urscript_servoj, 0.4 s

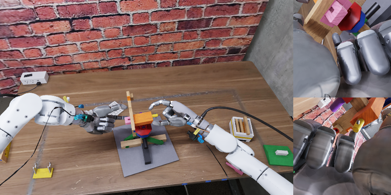R joints -54 -43 -26 -99 12 28 7, 487 -29 222, -5 97 -25, -100 -6 -3, 54, tips -64 -134 232, -60 -198 233, -26 -147 133, -5 -150 127, 11 -158 120. L joints 3 63 56 -99 -112 60 13, 514 78 222, -18 -98 -1, 2 0 -100, 56, tips -80 136 218, -79 202 218, -34 149 119, -14 153 120, 4 157 115. Camera 41 66 873, 64 -10 -76, -15 -99 0
servoj([-0.9488, -0.7543, -0.4611, -1.7336, 0.2136, 0.4896, 0.1304]) # right
rq_move(109) # right
set_thumb([-0.064, -0.134, 0.232]) # right
set_index([-0.060, -0.198, 0.233]) # right
set_middle([-0.026, -0.147, 0.133]) # right
set_ring([-0.005, -0.150, 0.127]) # right
set_little([0.011, -0.158, 0.120]) # right
servoj([0.0449, 1.1034, 0.9820, -1.7213, -1.9501, 1.0549, 0.2270]) # left
rq_move(104) # left
set_thumb([-0.080, 0.136, 0.218]) # left
set_index([-0.079, 0.202, 0.218]) # left
set_middle([-0.034, 0.149, 0.119]) # left
set_ring([-0.014, 0.153, 0.120]) # left
set_little([0.004, 0.157, 0.115]) # left

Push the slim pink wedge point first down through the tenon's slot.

servoj([-0.9589, -0.7825, -0.4419, -1.7278, 0.2408, 0.5000, 0.1481]) # right
rq_move(103) # right
set_index([-0.060, -0.197, 0.233]) # right
set_middle([-0.026, -0.147, 0.132]) # right
servoj([0.0394, 1.1202, 0.9782, -1.6974, -1.9108, 1.0733, 0.1775]) # left
rq_move(96) # left
set_middle([-0.034, 0.149, 0.120]) # left
